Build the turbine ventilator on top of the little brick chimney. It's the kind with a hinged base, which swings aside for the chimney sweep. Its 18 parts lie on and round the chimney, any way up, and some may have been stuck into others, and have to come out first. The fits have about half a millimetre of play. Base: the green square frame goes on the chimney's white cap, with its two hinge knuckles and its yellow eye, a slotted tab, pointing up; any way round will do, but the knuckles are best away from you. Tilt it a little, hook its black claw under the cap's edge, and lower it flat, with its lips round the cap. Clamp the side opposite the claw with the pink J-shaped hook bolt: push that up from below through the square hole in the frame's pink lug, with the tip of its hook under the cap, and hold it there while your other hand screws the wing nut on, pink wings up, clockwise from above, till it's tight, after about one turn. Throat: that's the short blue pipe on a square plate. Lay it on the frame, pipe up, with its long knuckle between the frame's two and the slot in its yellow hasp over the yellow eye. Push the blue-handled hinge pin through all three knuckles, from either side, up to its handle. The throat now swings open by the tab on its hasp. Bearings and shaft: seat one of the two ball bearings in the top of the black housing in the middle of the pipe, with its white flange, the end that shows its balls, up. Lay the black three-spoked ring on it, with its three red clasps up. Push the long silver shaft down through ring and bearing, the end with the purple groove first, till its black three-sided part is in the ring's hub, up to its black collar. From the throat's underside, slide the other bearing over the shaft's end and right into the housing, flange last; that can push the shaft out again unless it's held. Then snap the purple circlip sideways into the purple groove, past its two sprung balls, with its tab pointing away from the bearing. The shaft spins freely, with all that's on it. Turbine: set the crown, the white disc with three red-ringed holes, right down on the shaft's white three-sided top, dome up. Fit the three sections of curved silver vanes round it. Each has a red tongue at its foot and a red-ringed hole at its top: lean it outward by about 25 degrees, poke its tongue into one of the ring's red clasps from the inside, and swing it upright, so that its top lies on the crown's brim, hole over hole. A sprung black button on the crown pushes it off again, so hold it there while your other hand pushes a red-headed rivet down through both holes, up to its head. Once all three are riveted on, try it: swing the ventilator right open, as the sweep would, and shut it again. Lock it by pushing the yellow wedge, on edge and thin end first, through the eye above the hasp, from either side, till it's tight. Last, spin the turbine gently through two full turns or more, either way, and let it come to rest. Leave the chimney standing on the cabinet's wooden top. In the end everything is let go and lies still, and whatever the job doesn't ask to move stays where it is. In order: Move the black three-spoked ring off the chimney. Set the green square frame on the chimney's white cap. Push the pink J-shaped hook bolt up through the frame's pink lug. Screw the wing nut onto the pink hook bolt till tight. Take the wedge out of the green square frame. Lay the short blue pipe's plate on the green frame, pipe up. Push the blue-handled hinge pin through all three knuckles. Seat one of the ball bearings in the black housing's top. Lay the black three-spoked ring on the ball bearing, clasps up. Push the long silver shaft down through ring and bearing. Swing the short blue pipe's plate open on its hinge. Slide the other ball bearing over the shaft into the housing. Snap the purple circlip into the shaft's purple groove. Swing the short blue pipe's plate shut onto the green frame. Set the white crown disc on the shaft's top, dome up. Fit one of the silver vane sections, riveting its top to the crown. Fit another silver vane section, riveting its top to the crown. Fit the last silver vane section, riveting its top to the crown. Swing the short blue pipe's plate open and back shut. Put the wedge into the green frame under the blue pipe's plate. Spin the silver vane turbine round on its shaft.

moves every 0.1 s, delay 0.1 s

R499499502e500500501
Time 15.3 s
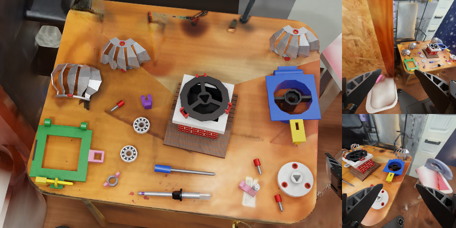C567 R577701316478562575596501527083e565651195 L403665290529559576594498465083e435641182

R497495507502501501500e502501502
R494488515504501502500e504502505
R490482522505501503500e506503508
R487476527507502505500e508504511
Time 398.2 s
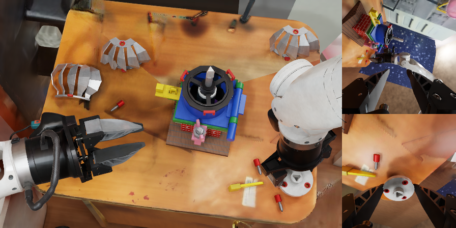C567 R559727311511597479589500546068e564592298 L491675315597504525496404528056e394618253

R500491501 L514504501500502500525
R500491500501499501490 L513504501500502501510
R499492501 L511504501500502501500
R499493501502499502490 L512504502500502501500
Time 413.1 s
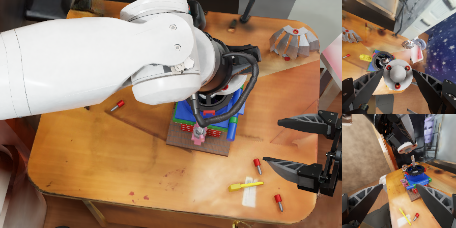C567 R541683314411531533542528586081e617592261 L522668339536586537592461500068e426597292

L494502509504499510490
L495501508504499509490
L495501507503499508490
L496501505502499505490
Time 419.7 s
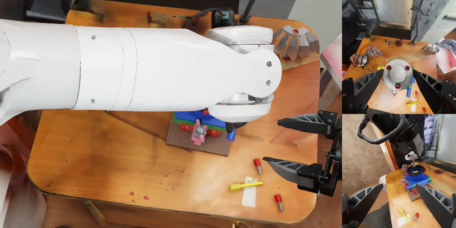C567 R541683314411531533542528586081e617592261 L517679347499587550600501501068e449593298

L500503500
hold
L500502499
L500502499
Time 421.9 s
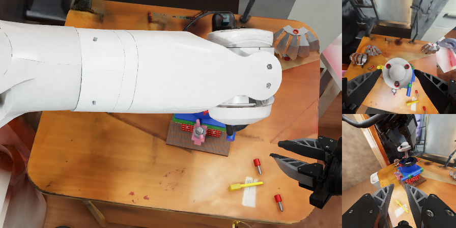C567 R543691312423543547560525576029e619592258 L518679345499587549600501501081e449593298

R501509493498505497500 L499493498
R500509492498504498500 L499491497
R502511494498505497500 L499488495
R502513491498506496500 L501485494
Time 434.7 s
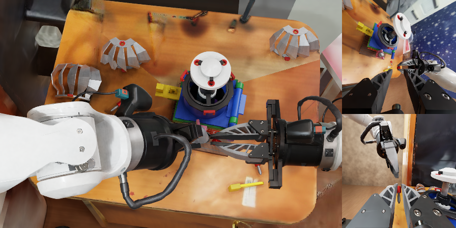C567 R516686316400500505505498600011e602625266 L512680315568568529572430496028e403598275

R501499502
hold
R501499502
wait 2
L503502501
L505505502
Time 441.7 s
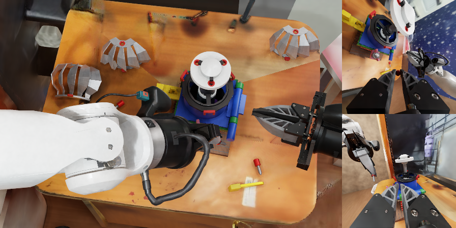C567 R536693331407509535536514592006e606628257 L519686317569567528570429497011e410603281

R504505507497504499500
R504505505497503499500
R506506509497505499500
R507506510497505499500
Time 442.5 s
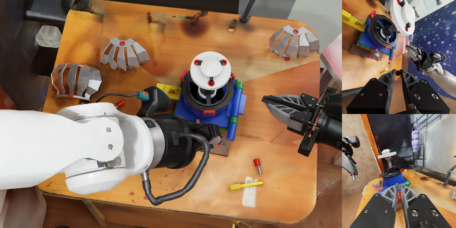C567 R542698339413516547550520584006e606628257 L519686317569567528570429497010e410603281

R506505511497505499500
R506506511497505499500
R506505511498505500500
R506505511497505499500
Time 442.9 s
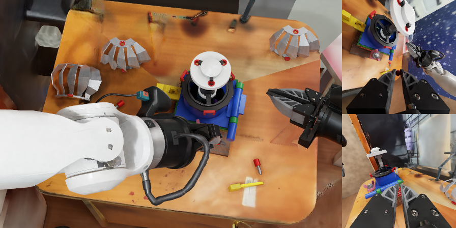C567 R545700345418519554557523579006e605628258 L519686317569567528570429497010e410603281

R506507511497505499500
R503503506e498504499
R503504506498503499500
R506506508497504499500
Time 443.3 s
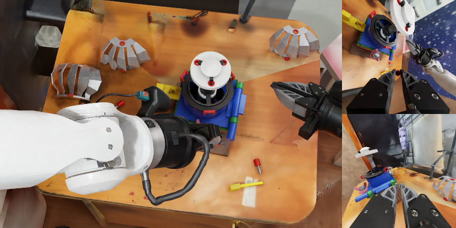C567 R548702349422523558562525574006e604629259 L519686317569567528570429497010e410603281

R505506510497505499500
R506506512497505499500
R505505511497505500500
R506504511497505499500
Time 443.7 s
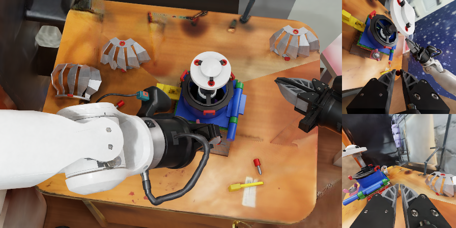C567 R551705353427526563568528568006e604630259 L519686317569567528570429497010e410603281

R506505510497505499500
R506505511497505499500
R506506511497505499500
R506505512497506499500
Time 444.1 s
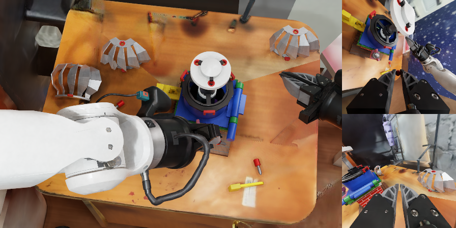C567 R554707357431530566573529562006e603630260 L519686317569567528570429497010e410603281

R506505511497506499500
R503503508498504500500
R504504508497504499500
R505505509497505499500
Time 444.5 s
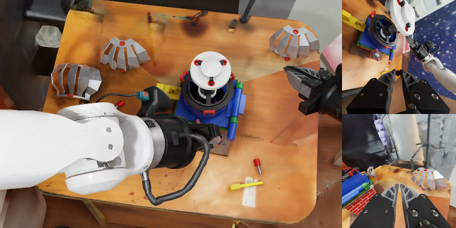C567 R557710361438535570579531554006e602630261 L519686317569567528570429497010e410603281

R503503509498505500500
R503504507497504499500
R503503507497504499500
R502501506498503500500
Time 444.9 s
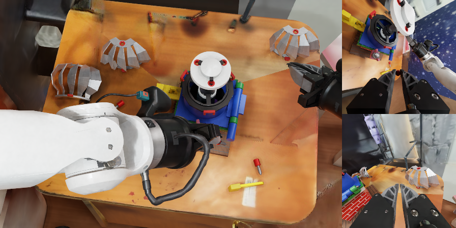C567 R560711365444539573583531547006e601631262 L519686317569567528570429497010e410603281

R500502505499502500500
R501502504499502500500
R501502504498503500500
R501501504498503499500
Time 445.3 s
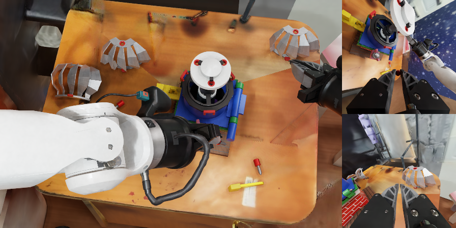C567 R560712366446541574584532543006e600631263 L519686317569567528570429497010e410603281

R499500504499502500500
R500501503499502500500
R501502503
R499501503499502500500
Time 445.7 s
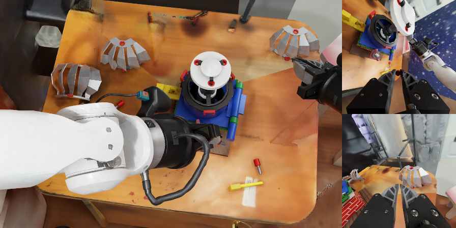C567 R561713368450543575586532539006e600631263 L519686317569567528570429497010e410603281

R500501503
R499500503499501500500
R500501503498502500500
R500501503498502500500
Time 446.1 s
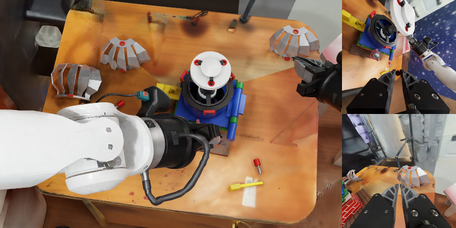C567 R563714369453545576588532536006e600631263 L519686317569567528570429497010e410603281

R498501503499502500500
R499500504
R498500503499501500500
R500501502499502500500
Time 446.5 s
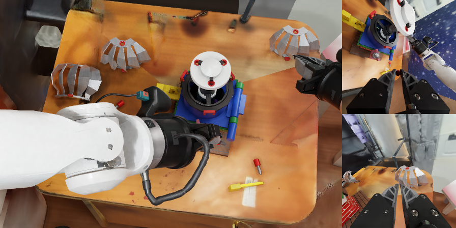C567 R563715370455546577589532533006e599631264 L519686317569567528570429497010e410603281

R498500501
R497500500
R497500499
R498500499
R498500499
R498501499
R498501499
R498501499
R498501499
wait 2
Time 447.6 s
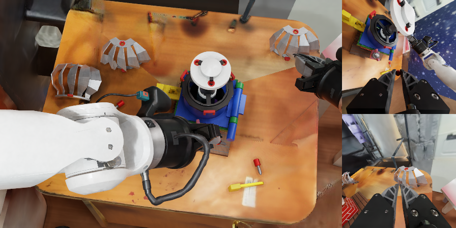C567 R563715371456546577589532532006e598631265 L519686317569567528570429497011e410603281

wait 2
R496504506
R493507511
R494506512
R497504510
R498504508
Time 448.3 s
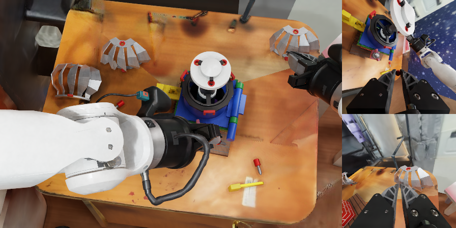C567 R560717374456546577589533532006e593633267 L519686317569567528570429497011e410603281

R498502506
R499502505
R499502505
R498502505499499499500
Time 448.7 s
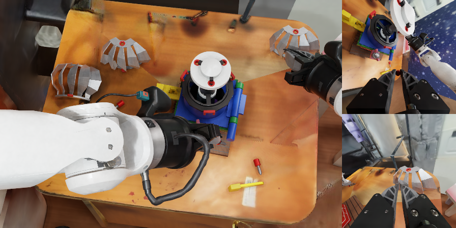C567 R559718376456546577589533532006e590635269 L519686317569567528570429497011e410603281

R498502505
R499500504
R500501502
R500501502
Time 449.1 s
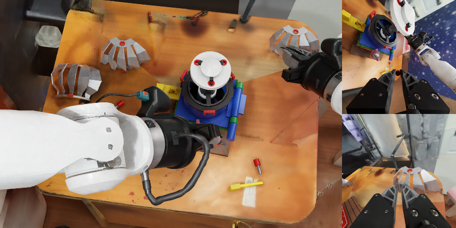C567 R559719378456547576589533532006e587635271 L519686317569567528570429497011e410603281

R499500502
hold
R500500500500500499494
R500500500500500499494
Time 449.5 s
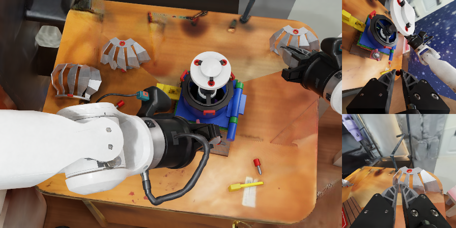C567 R558719378456547577589532531001e587635271 L519686317569567528570429497011e410603281

hold
hold
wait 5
R500496499 L500494501500500501490
R501493497501500500500 L500488501500500502490
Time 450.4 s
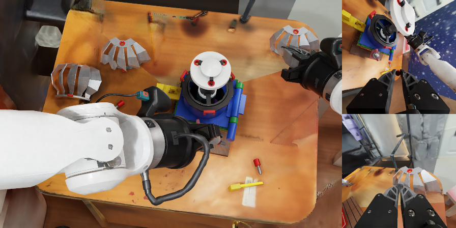C567 R558719378456547576589532532001e587635271 L519686317568567528571429497011e410603281

R500491496 L501484502500500502490
R499492495 L500485502500500503490
R499492496 L500484502
R499492496501499501500 L501484502500500502490
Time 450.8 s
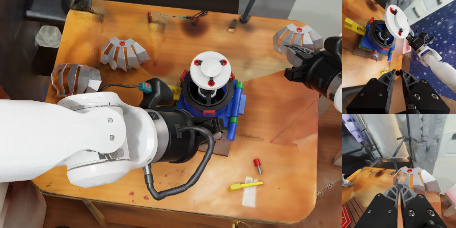C567 R559716377456547577590531532001e592633269 L519681317566570528573432497011e409599282

R500491496 L500485502500500503490
R500494497 L501488501
R499494495 L501489501500500502490
R499494491501499500500 L500488502499500503490
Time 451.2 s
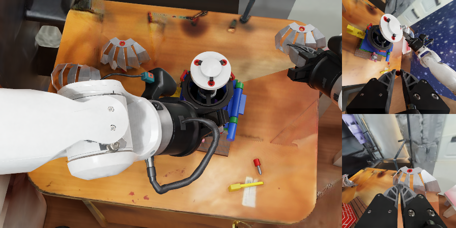C567 R559713375456546577589531533001e597631267 L519676318562573528576436498011e410596282

R501493490 L501483504500500503490
R500493489502499500500 L500484504500500503490
R499492489 L501484503500500503490
R500494488 L501485503500500503490
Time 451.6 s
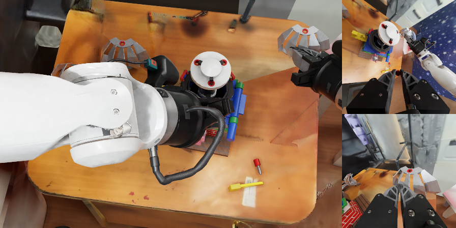C567 R560710372455544578589530534001e601629264 L519670319559576527579439498011e410593283

R500493489502499501500 L502484503500500503490
R499496493 L501490502
R498497492 L501491503500500502490
R497494489501499500500 L499491503499500504490
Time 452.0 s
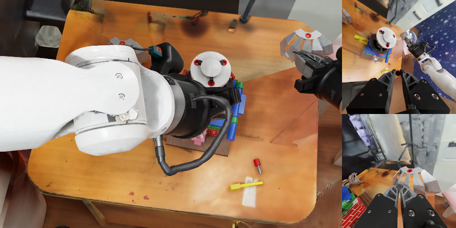C567 R560707368454543578589530536001e605627260 L519666320555579527582443499011e412589284

R498493487 L501487507500500504490
R497494486502499500499 L500488507500500504490
R497494486 L500488506500500504490e505501503
R497495485501499501500 L500488506500500505490e505503503
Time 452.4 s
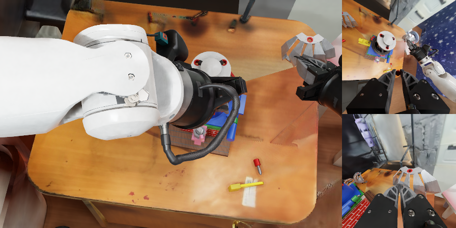C567 R560704362454541579589528537001e609625257 L519661322550582527586448499011e414586286

R497493486 L501489505500500504490
R498497491501500500500 L501492504
R496497491 L500494506500499503490
R495495488501499500500 L500496506499499505490
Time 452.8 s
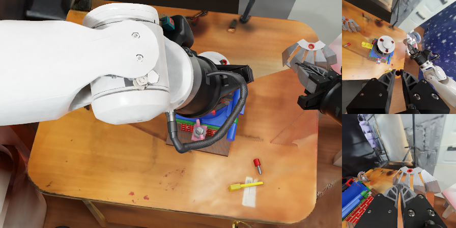C567 R559702359454540579588528538001e611623254 L519658323546585526588452499011e416586287

R495494487502499500500 L501494508500500504490e507506505
R495494487 L499494508500500504490e506510504
R494495486501499501500 L500496506499500504490
R494494486502499501500 L501495506499500505490
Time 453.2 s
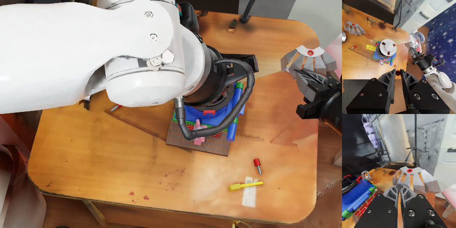C567 R558700354453538580588527539001e614621251 L518656326540588526591459499011e419587289

R495495486 L500494508500499505490
R496497490 L501494506e505509503
R495496491501499500500 L500498506500500503490e505514503
R494495489 L500503505499500504490
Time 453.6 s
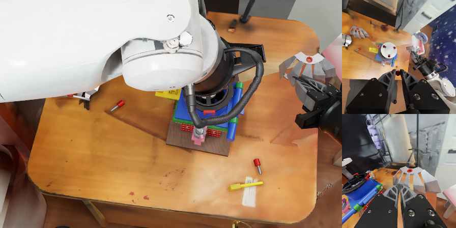C567 R556698349452537580588526540001e616619249 L518655328534591526594465500011e423588291

R493495487502499500500 L500501507499500504490
R493495487 L499501507499499505490
R493496487 L499501508500499505490e511507504
R493494487501499501500 L500502507500500505490e510509504
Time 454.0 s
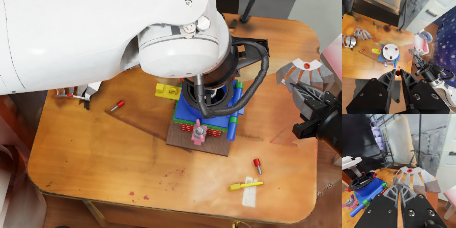C567 R554696344452535580588525541001e617617247 L518655331527593525596472500011e427589293

R493494487502499501500 L500502507499500504490
R495497491 L500500505
R494497491501499500500 L499502505500499503490
R493495490 L499504505499499505490
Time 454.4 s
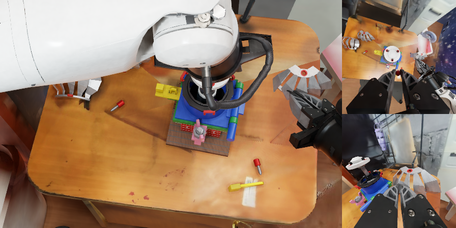C567 R551693340451533581587524543001e618616245 L518656333522594525597477500011e431590294

R491496488501499500500 L500506506499500505490
R491495488 L499506507500500505490
R492495487501500501500 L498506507500499505490
R491495488502499501499 L498506507500499505490
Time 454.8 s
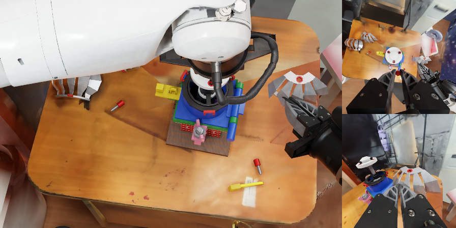C567 R549692336451532581587523544001e619615244 L518658335516596524599484500011e435590296

R490496487 L498506507499500505490
R495497492 L499504505499500503490
R493496492501500500499 L499504504500499503490
R492495491 L498507504500499505490
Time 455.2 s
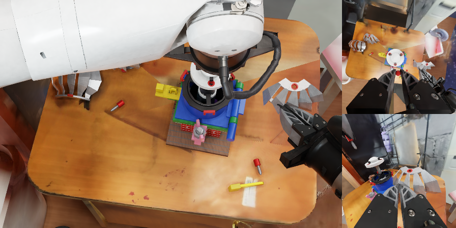C567 R546690332450531581586522545002e619614242 L518660337510597523599489501011e440590297

R489496488501499500499 L499508504500500505490
R490496489502499500499 L498509505499500505490
R490496489 L498509505499499505490
R490495489501499501499 L498510504499499505490
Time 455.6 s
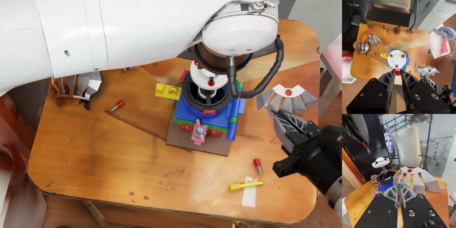C567 R542688328450529581586520546002e620614242 L518664339502597523600497501011e445590297

R489495489502499501499 L498510504499500505490
R493497492 L499507503500500504490
R491497493 L499503502
R489496493501499500499
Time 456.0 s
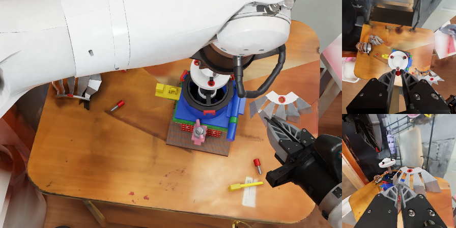C567 R539686325449527582586520547002e620614241 L518666340498597523600502501011e449591298

R487496491502498500499
R487496491
R487496491502499501499
R487496491
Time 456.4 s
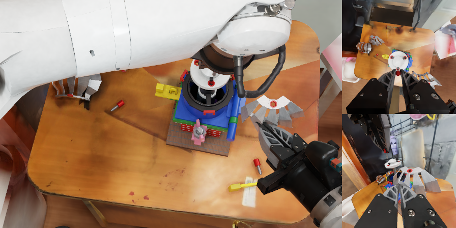C567 R534684322448525582585518549002e619615241 L518666340497597523600502501011e449591298

R487497491501500500499 Le500495500
R491497494 Le500495500
R489498496501499501499 L501498500
R487498497502499500499
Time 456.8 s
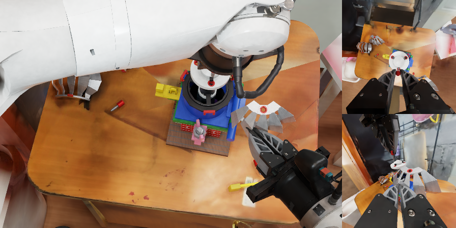C567 R530683319448523582585517550002e618617241 L517667340497597523600503501011e449590298

R485498497502499500499
R485497497502499501499
R485497497502499501499
R486498497502499500499
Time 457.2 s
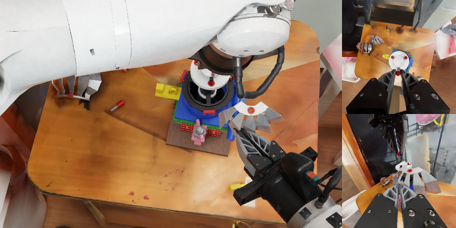C567 R525682319447520582585515551002e617620242 L517666340497597523600503501011e449590298

R487498497
R492499498501499500499
R493499500
R492501502501499500499
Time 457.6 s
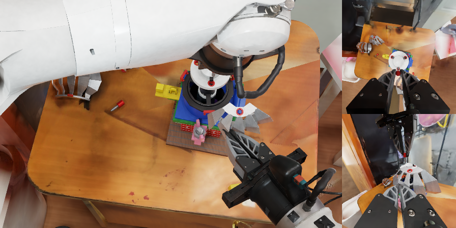C567 R520681318446519582584514553002e615622243 L517666340497597523600503501011e449590298

R492500504
R494500505502500500499
R494499505e496508499
R494499504
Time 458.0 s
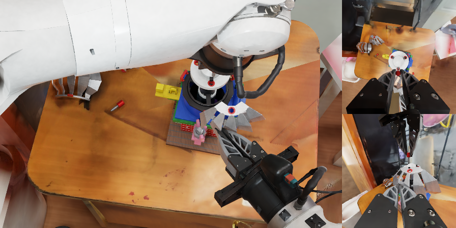C567 R517681319445517582584512553002e614624244 L517666340497597523600503501011e449590298

R495500502501499500499
R496500502
R496500503
R496500503501500501499
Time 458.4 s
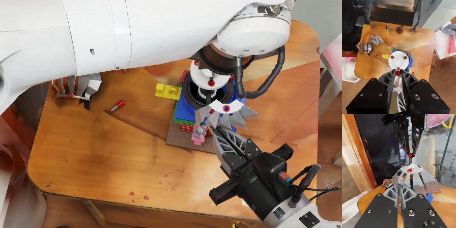C567 R515681320444517581583512554002e613626244 L517666340497597523600503501011e449590298

R496499504
R497500503501500500499
R497499503
R497499503
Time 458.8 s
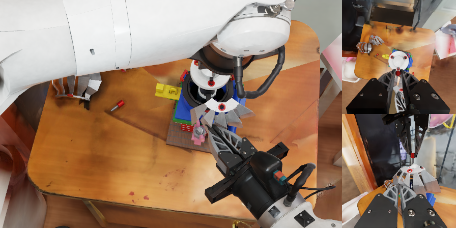C567 R514681320444516581583512555002e612628245 L517666340497597523600503501011e449590298

R496499504502500500499
R496499504
R497500503
R497499503
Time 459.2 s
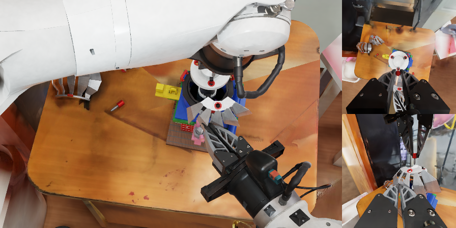C567 R512681321444515582583511555002e611629245 L517666340497597523600503501011e449590298

R497499503501499500499
R498499503
R500499503
R500499502
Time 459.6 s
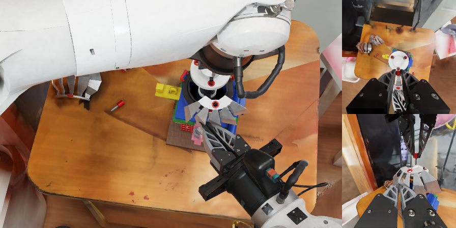C567 R512681321443514581582511556002e610629246 L517666340497597523600503501011e449590298

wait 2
R499500506
R499501511
R499501513
R499501513501501500499
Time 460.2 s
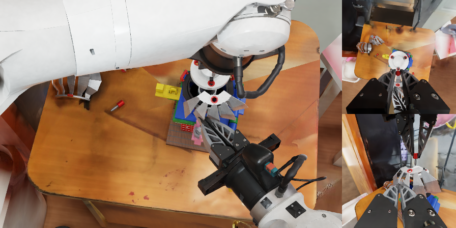C567 R512681325443514581582511556002e610630247 L517666340497597523600503501011e449590298

R499501510
R500501506
R500500503
hold
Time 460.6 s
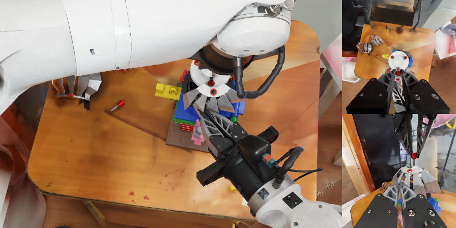C567 R511682328444513582583510555002e608631248 L517666340497597523600503501011e449590298

R500502501
R500505501
R500506501
R499507500
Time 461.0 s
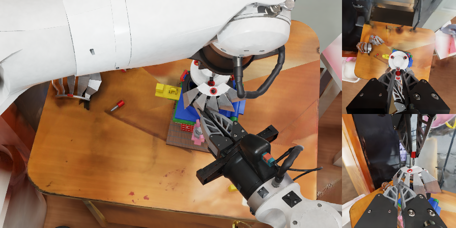C567 R511683328444513582583510555002e608631248 L517666340497597523600503501011e449590298

R500505499
R500505498
R500505498
R499504498
